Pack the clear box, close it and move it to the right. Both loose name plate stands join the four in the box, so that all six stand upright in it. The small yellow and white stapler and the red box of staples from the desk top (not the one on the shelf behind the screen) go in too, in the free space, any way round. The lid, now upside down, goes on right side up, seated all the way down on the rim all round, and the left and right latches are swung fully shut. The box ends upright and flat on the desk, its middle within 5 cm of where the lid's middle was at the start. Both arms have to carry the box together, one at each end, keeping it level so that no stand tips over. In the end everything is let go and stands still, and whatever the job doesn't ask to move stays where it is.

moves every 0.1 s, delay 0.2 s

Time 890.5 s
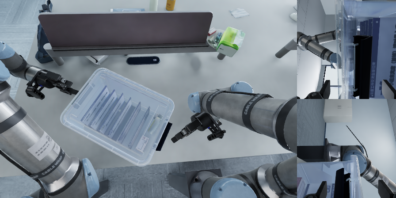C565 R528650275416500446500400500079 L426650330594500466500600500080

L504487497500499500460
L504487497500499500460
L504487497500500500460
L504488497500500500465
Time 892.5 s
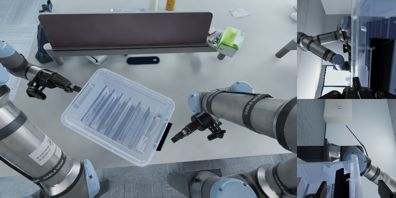C565 R528650275416500445500400500079 L432644327594500466500600500000

hold
hold
hold
hold
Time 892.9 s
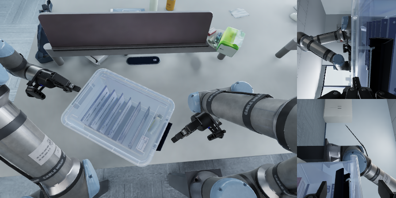C565 R528650275416500445500400500079 L431644327594500466500600500000

hold
L500491500
L499481501
L503476499
L507472497
L513481494
L518490492
L516498493
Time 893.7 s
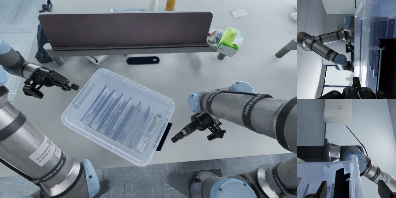C565 R528650275416500445500400500079 L431639327594500466500600500000

L512503494
L508506496
L505508498
L503508499
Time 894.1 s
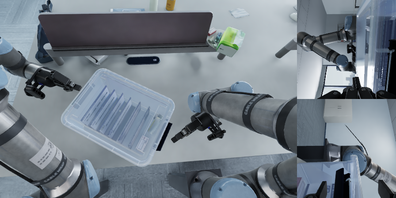C565 R528650275416500445500400500079 L435638325594500466500600500000

L502509499
L502507500
L501505500
L498497501
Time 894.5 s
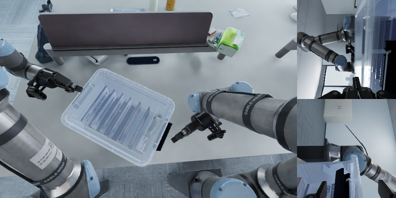C565 R528650275416500445500400500079 L436640325594500466500600500000

L495489503
L479488511
L463489518
L463507519500500500540
